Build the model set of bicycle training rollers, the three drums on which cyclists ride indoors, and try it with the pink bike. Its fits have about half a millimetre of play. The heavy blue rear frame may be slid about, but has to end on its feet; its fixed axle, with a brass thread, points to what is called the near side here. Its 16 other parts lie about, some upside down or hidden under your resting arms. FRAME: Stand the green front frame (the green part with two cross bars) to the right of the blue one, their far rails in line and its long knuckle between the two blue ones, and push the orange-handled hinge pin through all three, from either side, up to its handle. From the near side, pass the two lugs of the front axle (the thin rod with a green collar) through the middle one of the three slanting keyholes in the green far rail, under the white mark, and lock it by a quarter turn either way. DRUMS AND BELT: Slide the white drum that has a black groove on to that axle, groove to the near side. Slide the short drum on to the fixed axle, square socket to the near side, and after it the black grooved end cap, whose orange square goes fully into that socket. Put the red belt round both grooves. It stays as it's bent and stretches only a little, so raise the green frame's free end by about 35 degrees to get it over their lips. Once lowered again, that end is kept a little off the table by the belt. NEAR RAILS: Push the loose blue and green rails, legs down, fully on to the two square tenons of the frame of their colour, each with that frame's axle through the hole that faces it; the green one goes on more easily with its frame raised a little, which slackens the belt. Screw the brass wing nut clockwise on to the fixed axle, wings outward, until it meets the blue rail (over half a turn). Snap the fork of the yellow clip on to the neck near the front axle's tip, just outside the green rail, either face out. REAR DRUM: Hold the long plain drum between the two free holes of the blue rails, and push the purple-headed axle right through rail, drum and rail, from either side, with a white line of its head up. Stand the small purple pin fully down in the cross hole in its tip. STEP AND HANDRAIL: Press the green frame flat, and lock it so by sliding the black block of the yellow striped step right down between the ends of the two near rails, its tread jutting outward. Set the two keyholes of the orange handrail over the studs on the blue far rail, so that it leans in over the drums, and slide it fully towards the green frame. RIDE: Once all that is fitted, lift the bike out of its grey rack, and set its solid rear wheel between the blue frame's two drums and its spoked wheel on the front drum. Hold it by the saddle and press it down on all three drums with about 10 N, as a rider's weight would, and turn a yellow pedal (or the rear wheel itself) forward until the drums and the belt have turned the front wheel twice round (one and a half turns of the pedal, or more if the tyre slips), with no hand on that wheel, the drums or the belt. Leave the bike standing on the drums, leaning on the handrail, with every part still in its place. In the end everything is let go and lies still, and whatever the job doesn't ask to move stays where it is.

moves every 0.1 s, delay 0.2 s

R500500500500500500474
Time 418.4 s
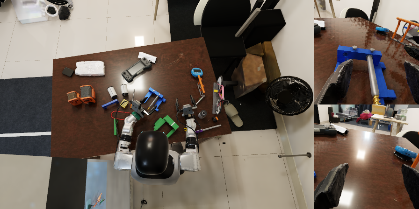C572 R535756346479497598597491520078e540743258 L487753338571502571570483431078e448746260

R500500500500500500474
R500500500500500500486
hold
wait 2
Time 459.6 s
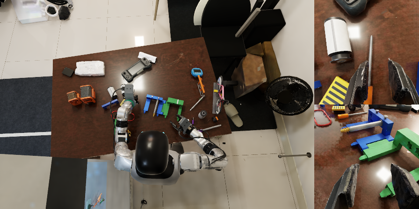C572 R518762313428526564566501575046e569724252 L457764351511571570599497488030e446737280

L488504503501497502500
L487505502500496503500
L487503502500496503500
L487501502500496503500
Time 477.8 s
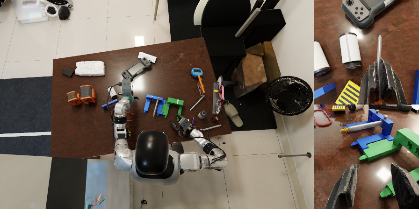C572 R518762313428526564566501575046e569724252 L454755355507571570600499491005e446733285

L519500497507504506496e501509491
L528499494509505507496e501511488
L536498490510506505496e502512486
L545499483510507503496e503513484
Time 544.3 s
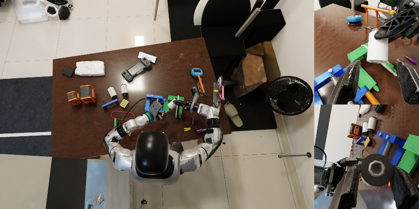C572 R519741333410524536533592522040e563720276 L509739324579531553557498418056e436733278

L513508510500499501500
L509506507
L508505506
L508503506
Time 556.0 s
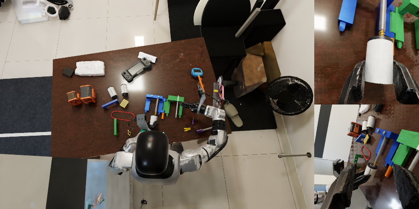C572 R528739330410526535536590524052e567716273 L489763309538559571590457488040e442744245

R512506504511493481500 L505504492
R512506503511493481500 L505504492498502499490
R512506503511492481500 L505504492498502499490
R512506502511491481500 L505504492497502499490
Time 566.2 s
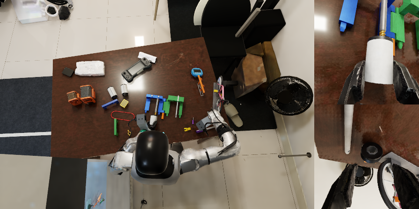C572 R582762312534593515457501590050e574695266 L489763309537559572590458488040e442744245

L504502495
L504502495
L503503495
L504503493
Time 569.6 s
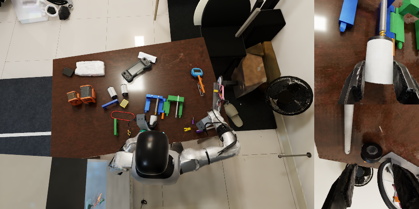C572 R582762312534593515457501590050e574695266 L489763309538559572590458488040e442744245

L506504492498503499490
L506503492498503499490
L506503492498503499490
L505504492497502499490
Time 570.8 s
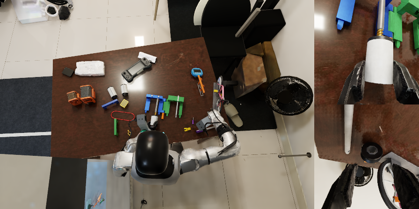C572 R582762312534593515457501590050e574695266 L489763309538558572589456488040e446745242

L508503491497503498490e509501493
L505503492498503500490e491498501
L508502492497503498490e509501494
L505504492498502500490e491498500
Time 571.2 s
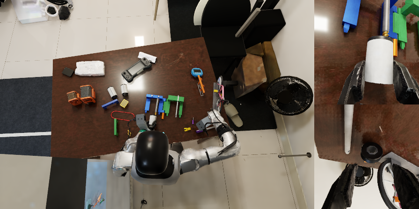C572 R582762312534593515457501590050e574695266 L488763309537559572590458488040e446745242

L509503491497503498490e509501493
L505504492e492497500
L508503491498503498490e509501493
L505504492e491497500
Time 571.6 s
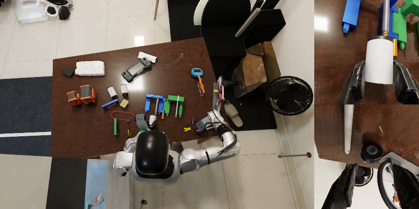C572 R582762312534593515457501590050e574695266 L488763309537559572590458488040e446746242

L508503492498502498490e509501493
L505503493498502499490e492498502
L508503491497502498490e509501494
L505504492497503500490e492498501
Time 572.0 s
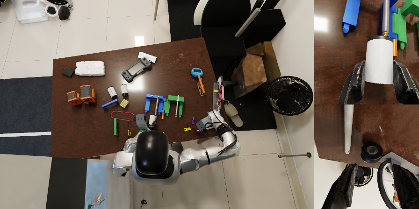C572 R582762312534593515457501590050e574695266 L489763309538558572590457488040e446745242

L509503491497503498490e509501494
L505504492498503499490e491498501
L508503491497503498490e508501493
L505504493498502500490e492498501
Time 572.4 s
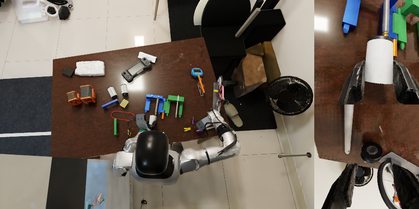C572 R582762312534593515457501590050e574695266 L488763309537559572590458488040e446746242

L509503492497502498490e509501493
L505504492498502500490e491497500
L508503491497503498490e509501493
L505504492498503499490e492497500
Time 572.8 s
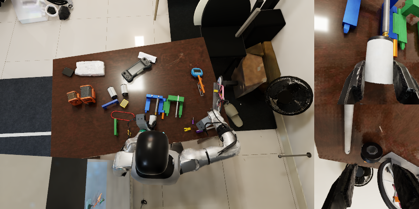C572 R582762312534593515457501590050e574695266 L488763309537559572590458488040e446745242

L509503491498503498490e509501493
L505504492498502500490e491498500
L508503492497503498490e509501494
L505503493498503499490e492498501
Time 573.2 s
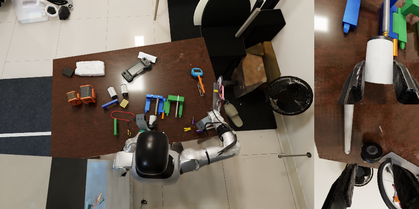C572 R582762312534593515457501590050e574695266 L488763309537559572590458488040e446745242

L508503491497503498490e509501493
L505504492498502500490e491498500
L508503491497502498490e509501493
L505504492498502499490e491498500
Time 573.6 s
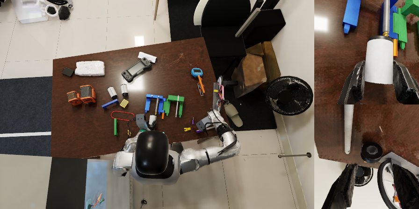C572 R582762312534593515457501590050e574695266 L488763309537559572590458488040e446745242

L509503491497503498490e509501493
L505504493498503500490e491498501
L509503491497503498490e509501493
L504504492498502500490e491497500
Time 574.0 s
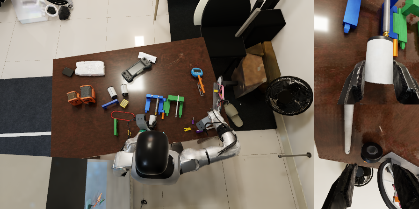C572 R582762312534593515457501590050e574695266 L488763309537559572590458488040e446745242

L508503491498503498490e509501493
L505503492498503499490e491498500
L508503492497503498490e509501493
L505503493498502499490e492498501
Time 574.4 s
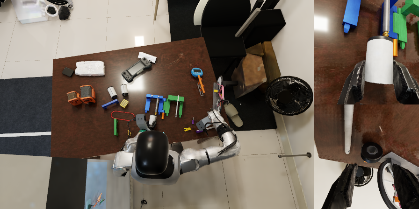C572 R582762312534593515457501590050e574695266 L488763309537559572590458488040e446745242

L509503491497503498490e509501493
L505504492498502500490e491498500
L509503491497503498490e509501493
L505504492498502500490e491497500
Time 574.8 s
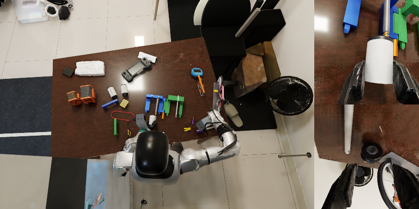C572 R582762312534593515457501590050e574695266 L489763309538559571589457488040e446745242

L508503491497503498490e509501493
L505504492498502500490e491497500
L508503492498503498490e509501493
L505504492498503500490e491497500
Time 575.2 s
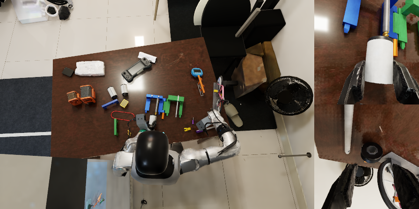C572 R582762312534593515457501590050e574695266 L488763309537559572590458488040e446746242

L508503491497503498490e509501493
L505504492498502499490e491498501
L508503491497503498490e509501493
L505504493498502500490e492498501
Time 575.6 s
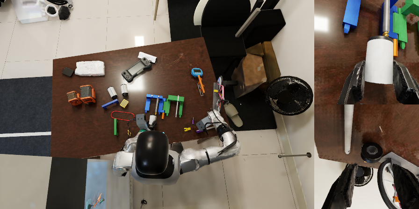C572 R582762312534593515457501590050e574695266 L489763309538559571590457488040e446746242

L508503492497503498490e509501494
L505504492498502499490e491497500
L508503491497503498490e509501493
L505504492498503500490e491498500
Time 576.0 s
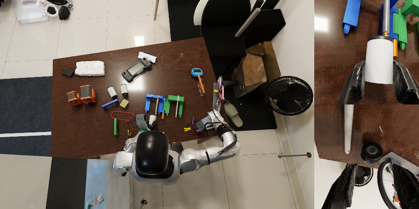C572 R582762312534593515457501590050e574695266 L489763309538559572590457488040e446746242

L508503491497503498490e509501493
L505504492498502500490e491497500
L509503491497502498490e509501493
L505504493498502499490
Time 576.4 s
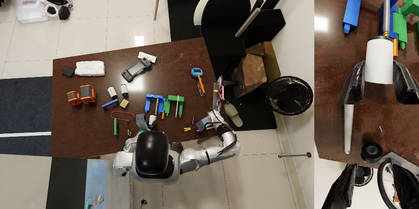C572 R582762312534593515457501590050e574695266 L489763309538559571590457488040e446746242

L508503491497503498490
L503504493499503501490
L506503492498503499490
L506502493498503499490
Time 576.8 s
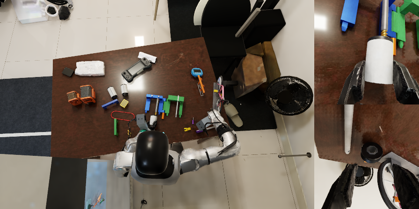C572 R582762312534593515457501590050e574695266 L488763309537559571590458488040e448746241

L507503492498503499490
L507503492498503499490
L508503492498503498490
L507503492498502498490
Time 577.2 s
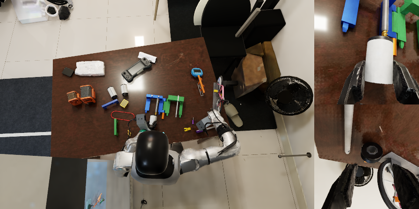C572 R582762312534593515457501590050e574695266 L488763309537559572590458488040e448746242

L507503492498502499490
L507503491498503499490
L507503492498503499490
L507503492498503499490
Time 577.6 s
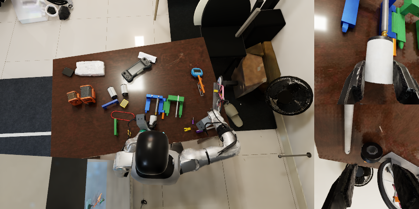C572 R582762312534593515457501590050e574695266 L488763309537559572590458488040e448746241

L508503492498503499490
L508503492498503499490
L508503492497503499490
L509503492497503499490
L511504491497504499490
L512504491496504498490
L512504491496504499490
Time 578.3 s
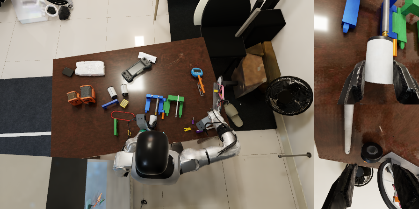C572 R582762312534593515457501590050e574695266 L488763310536559572590459488040e448746242

L513504491496505498490
L514503492497505498490
L514502492497505497490
L512502492497504498490
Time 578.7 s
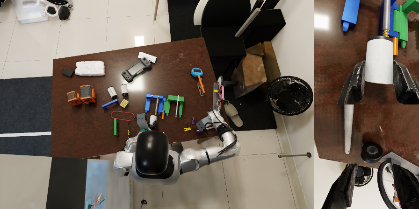C572 R582762312534593515457501590050e574695266 L489764309536561570591459488040e449746243

L511502492498504498490
L509503492498503498490
L508503491498503498490
L508503492498503499490
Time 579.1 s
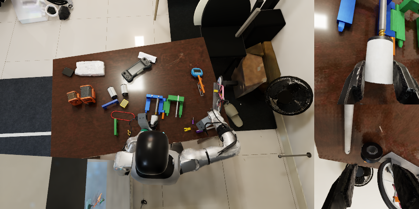C572 R582762312534593515457501590050e574695266 L490764309538561570590459487040e449747243

L508503492498503499490
L508503492498503499490
L507504491497503499490
L507504491497503499490
L507504492498503499490
L509503491498503498490
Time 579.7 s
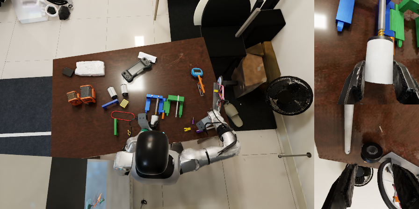C572 R582762312534593515457501590050e574695266 L490764309538561570590459487040e449747243

L508503491498503499490
L507503492498503499490
L508503492498503499490
L508503492498503499490
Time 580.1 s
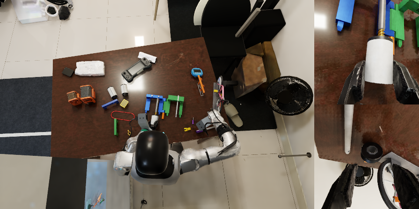C572 R582762312534593515457501590050e574695266 L490764309538561570590458487040e449747243

L508503492498503499490
L508503493497503499490
L509503493497503499490
L508503494498502499490
L507502495
L506502497
L505502498
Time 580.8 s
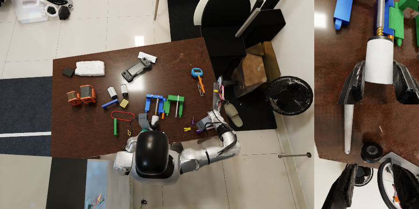C572 R582762312534593515457501590050e574695266 L491764309538562569590458487040e450747244

L505502499
L505502498
L506502498498502499490
L506502498498502499490
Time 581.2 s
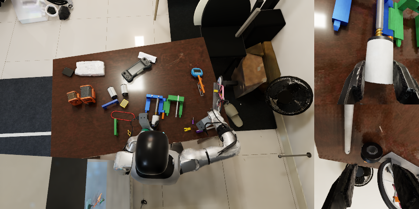C572 R582762312534593515457501590050e574695266 L491764310538562569590459487040e450747245

L506502498498503499490
L506502498498503498490
L506502499499502498490
L506502499
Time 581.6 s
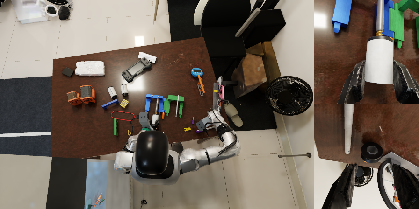C572 R582762312534593515457501590050e574695266 L492764311538562569590459487040e450747246

L505501500
L505501501
L505501502
L504501503
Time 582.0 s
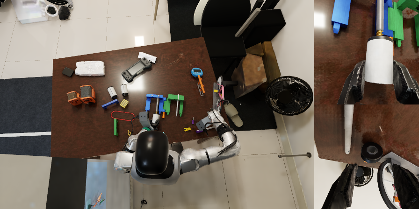C572 R582762312534593515457501590050e574695266 L492764312539562568590458487040e451747246

L504501503
L504501503
L503501504
L503501502
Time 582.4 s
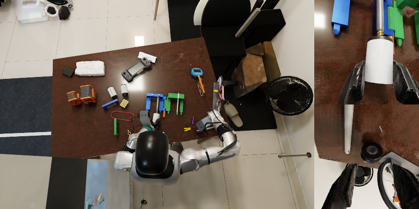C572 R582762312534593515457501590050e574695266 L493764313539562568590458486040e451747248

L503500500
L503501498
L503501498
L503501498
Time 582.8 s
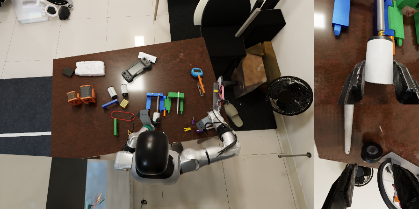C572 R582762312534593515457501590050e574695266 L493764314539562568590458486040e452748249

L503501498
L503500498
L503501498
L502501498
L502501498
L503500498
L502501498
L502501498
L503500498
L503500497
L504501497499499500490
L504500497
L504500496
L505500496499500500490
L505500496
L505500496
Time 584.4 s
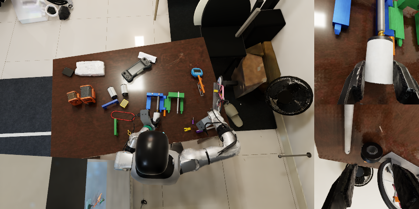C572 R582762312534593515457501590050e574695266 L493764314538562569590458489040e453748249

L504500495500500500490
L505500495
L505500495499500499490
L505500495
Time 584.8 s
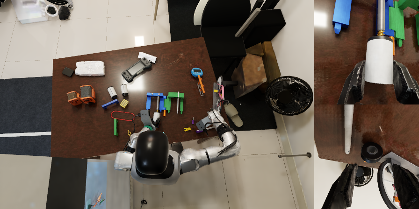C572 R582762312534593515457501590050e574695266 L494764314536562569590458490040e453748249

L506500495499500499490
L505500495
L506500495500500500490
L505500494
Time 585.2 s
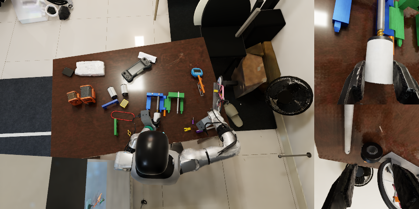C572 R582762312534593515457501590050e574695266 L494764314536562570590457492040e454748248

L505500495499500500490
L505500495
L505500496
L505500497
